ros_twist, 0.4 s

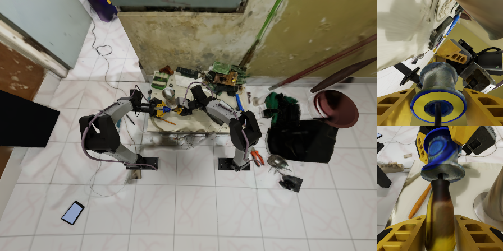R 344 67 290, -10 87 -49, 99 11 -2, 27. L 341 156 315, 5 -97 -26, 58 -18 79, 49. Camera 64 -6 943, 26 0 -97, 1 -100 0

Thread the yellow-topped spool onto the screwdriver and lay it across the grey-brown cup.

right_twist: {linear: {x: 0.000, y: 0.007, z: 0.002}, angular: {x: 0.00, y: 0.00, z: 0.00}}
right_gripper: {position: 0.000}
left_twist: {linear: {x: 0.000, y: 0.000, z: 0.000}, angular: {x: 0.00, y: 0.00, z: 0.00}}
left_gripper: {position: 0.007}
